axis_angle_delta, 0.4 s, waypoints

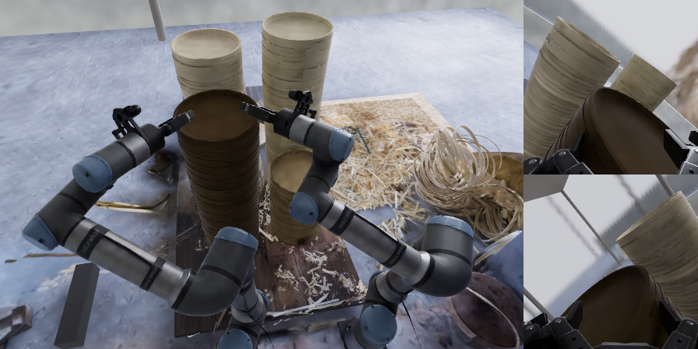R 499 119 798, 73 68 -5, 51 -60 -62, 88. L 480 311 797, 78 -61 -15, -42 -68 60, 88. Camera -244 202 1320, 67 -11 -74, -16 -99 0

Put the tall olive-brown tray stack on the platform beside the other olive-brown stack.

right position: 0.5 -0.8 -0.1; rotation: 0.03 -0.01 -1.00 2.5; gripper: 8.7
left position: 1.7 -1.6 0.2; rotation: 0.12 0.02 -0.99 3.2; gripper: 8.8
